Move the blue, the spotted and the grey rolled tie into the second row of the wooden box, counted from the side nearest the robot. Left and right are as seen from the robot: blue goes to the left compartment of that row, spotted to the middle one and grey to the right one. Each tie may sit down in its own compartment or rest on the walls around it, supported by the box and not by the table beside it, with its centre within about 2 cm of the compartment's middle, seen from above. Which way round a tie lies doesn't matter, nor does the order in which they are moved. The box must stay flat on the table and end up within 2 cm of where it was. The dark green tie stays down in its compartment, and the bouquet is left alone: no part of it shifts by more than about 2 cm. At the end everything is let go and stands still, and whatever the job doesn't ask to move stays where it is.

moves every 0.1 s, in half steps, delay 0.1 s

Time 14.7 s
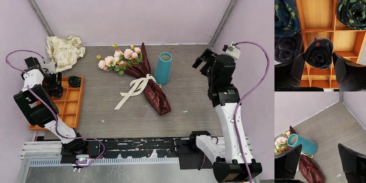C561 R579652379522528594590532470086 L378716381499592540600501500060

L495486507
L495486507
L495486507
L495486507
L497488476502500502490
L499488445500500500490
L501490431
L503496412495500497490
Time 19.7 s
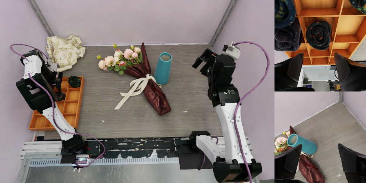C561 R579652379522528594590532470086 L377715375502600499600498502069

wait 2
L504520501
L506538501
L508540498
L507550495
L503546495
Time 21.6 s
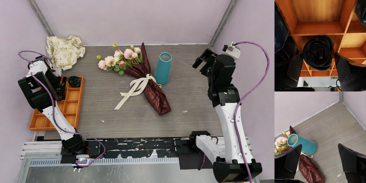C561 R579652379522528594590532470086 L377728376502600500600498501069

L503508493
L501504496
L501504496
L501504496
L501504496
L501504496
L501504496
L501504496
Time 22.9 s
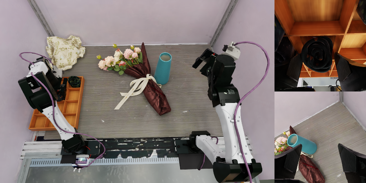C561 R579652379522528594590532470086 L378729375502600499600498501069

L500500500500498500460
L500500498500500500460
L500498498500500500460
L500498498500500500460
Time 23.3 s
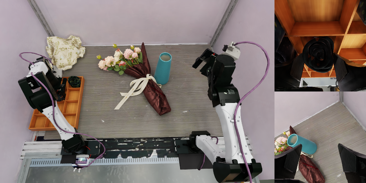C561 R579652379522528594590532470086 L378729375502600500600498501061

L500498498500500500460
L494484509505500503490
L488470521511500506490
L488442521511500506490
L488414521511500506490
L492392512509500504490
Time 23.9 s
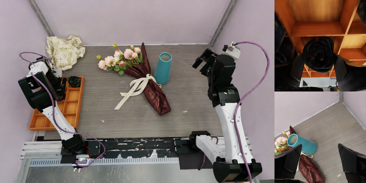C561 R579652379522528594590532470086 L377728376502600500600498501060

L501384496507500503490
L507406484
L509428482
L506448489
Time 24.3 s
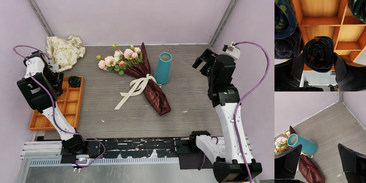C561 R579652379522528594590532470086 L377719377500600502600499501060

L503460495
L500462500507500503490
L498462500507500503490
L498462502507500503490
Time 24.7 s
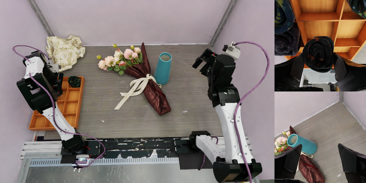C561 R579652379522528594590532470086 L377718376501600501600499501060

L498462502507500503490
L498462502507500505490
L498462502507500505490
L498462502507500505490
L498462502507500503490
L498462502507500503490
L498462502507500503490
L499462504509500504490
L499462504509500504490
L499464504509500504490
L499468504507500503490
L499472504
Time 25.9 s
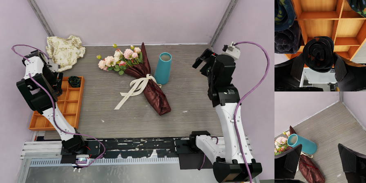C561 R579652379522528594590532470086 L377716376501600502600499501060

L498476502
L500480502
L500482500
L500484500
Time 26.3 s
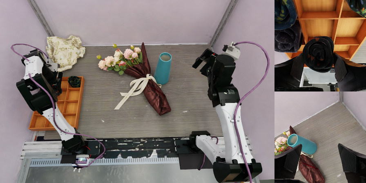C561 R579652379522528594590532470086 L377715376500600502600500501060

L500484502
L500484502
L502484487518500500490
L503486473533500502490
L502488461547500501490
L495486464557502501490
L486492480564504502490
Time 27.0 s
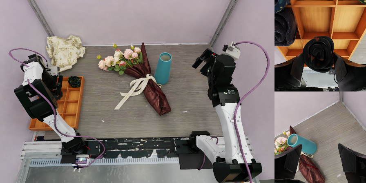C561 R579652379522528594590532470086 L380714368500599512600500503060

L487500488565508501490
L492504491565510501490
L493500493565510501490
L492498500564512504490
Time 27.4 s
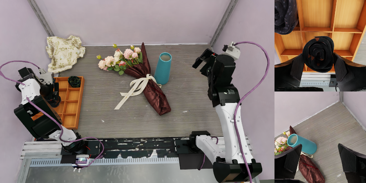C561 R579652379522528594590532470086 L379714360499593536600498506060

L491498506560512505490
L493500516550514504490
L494504524535514503490
L494506530525514503490
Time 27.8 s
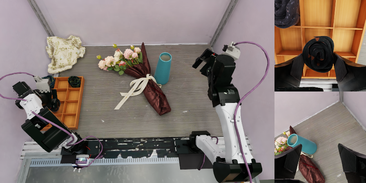C561 R579652379522528594590532470086 L379716355499584555600497506060

L495510527519512502490
L496516521515510503490
L495522517513508502490
L495522515511506502490
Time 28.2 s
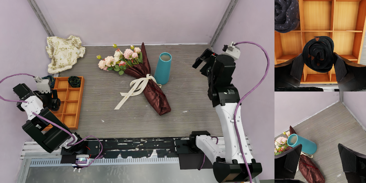C561 R579652379522528594590532470086 L379717357499581559600498503060

L495518515510506500490
L495512515510506500490
L494510513510506500490
L494508513510506500490
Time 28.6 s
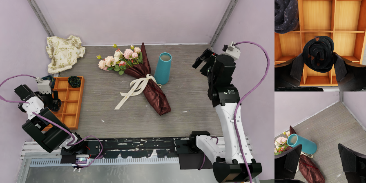C561 R579652379522528594590532470086 L379719357499580559600499503060

L496508513508506498490
L496506513508506498490
L496506513508506498490
L496504513508506500490
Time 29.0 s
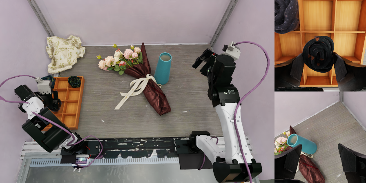C561 R579652379522528594590532470086 L379719357499580560600499503060

L496504513508506500490
L496504513508506500490
L496504513508506500490
L496504513508506500490
L496504513508506500490
L498504511508506498490
L499506506506504499490
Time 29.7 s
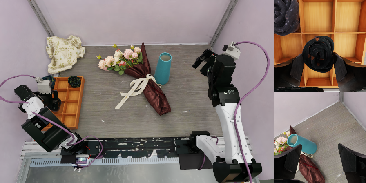C561 R579652379522528594590532470086 L378719358499579561600499502060

L501502504
hold
hold
hold
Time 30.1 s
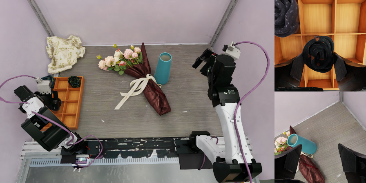C561 R579652379522528594590532470086 L378720359500578562600499501060

hold
hold
L500508500
L500516498
L500522498
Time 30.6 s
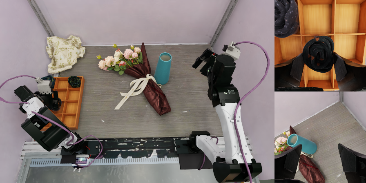C561 R579652379522528594590532470086 L378720359501578563600499500060

L498526498
L496524501
L494522501
L494520501
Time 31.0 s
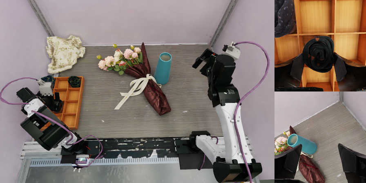C561 R579652379522528594590532470086 L379724358501578562600498500060

L494518501
L494514503
L494514503
L494516503
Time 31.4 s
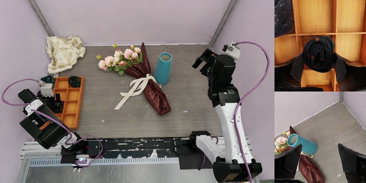C561 R579652379522528594590532470086 L379726358501578563600499500060

L496514501
L498510500
L496502501
L496500501
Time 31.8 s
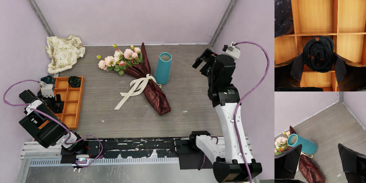C561 R579652379522528594590532470086 L379728358501578563600499500060

hold
hold
L498514500
L498526500
L498526500
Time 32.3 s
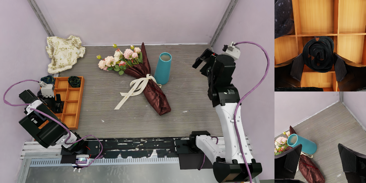C561 R579652379522528594590532470086 L378729359501578563600499500060

L498516500
L496504501500500500514
L498500500500500500507
L498500500500500500506
